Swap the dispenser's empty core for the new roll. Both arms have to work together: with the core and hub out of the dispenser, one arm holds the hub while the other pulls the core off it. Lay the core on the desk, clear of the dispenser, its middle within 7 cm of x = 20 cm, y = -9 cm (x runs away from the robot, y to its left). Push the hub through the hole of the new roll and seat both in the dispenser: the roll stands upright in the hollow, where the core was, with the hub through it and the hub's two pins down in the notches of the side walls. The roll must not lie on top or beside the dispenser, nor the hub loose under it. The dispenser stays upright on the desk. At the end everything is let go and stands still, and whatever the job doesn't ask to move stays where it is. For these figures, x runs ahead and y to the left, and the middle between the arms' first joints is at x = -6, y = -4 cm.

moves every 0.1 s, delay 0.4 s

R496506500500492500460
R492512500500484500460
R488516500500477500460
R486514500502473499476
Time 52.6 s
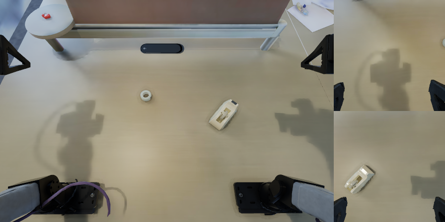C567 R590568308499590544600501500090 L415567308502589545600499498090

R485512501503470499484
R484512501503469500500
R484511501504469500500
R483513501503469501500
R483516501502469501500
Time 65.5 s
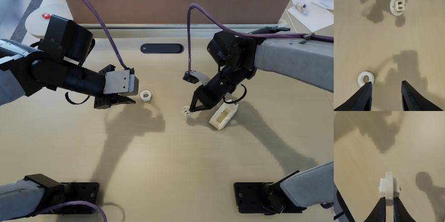C567 R521613300446581478561556556007 L481599304565575509493518402031

R476490510491528508500 L524502499503508495500
R478489511493525508500 L520500499502505495500
R483489512496518507500 L515499498501503496500
R485490510497516507500 L511501498499502497500
R486491510498514506500 L510504497497501497500
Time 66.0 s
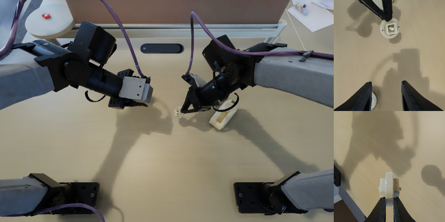C567 R515614299439578485573562529007 L489603304567574502478522405031

R487492508497514506500 L510507496497501498500
R487491508498514506500 L510508495497501498500
R488491509498514505500 L510508494497501498500
R489491509499513505500 L508507495496501499500
R490491510500510505500 L506505496496500499500
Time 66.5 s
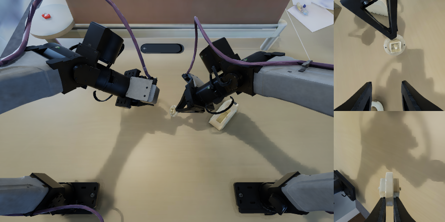C567 R510613300434575491574566510007 L493604305569572503476527407031

R493492509501507504500 L504504496497500499500
R494492508502506504500 L503501496
R494492508503505504500 L503501495
R494492508503504504500 L502502494497501500500
R495492507503503503500 L502502494497501500500
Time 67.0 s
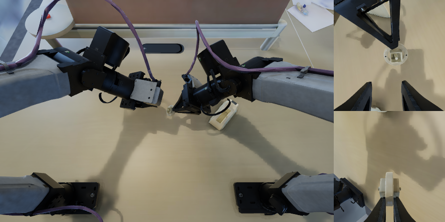C567 R508613300433574495574567500007 L495606305570572502476526407031

R496494505502502502500 L501502495497500500500
R498497503 L500502496497500500500
R499499501 L500502496
L500501497
L500501497
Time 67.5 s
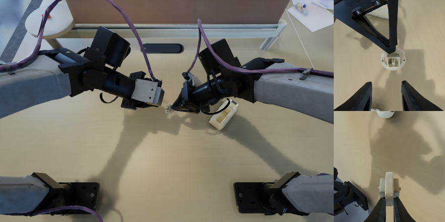C567 R507612302431572498572569498007 L496606305570571502476526407031

L500501497
L500500498
hold
hold
hold
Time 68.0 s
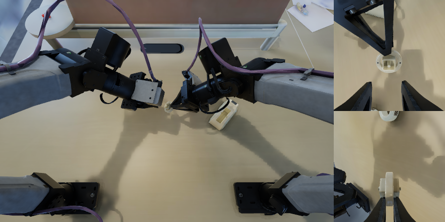C567 R507611303430572499572570498007 L496606304570572501476525406031

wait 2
L506504500
L511508500501501500500
L514511500502502500500
L514510503503501499500
L510506505504500499500
L508504507504499499500
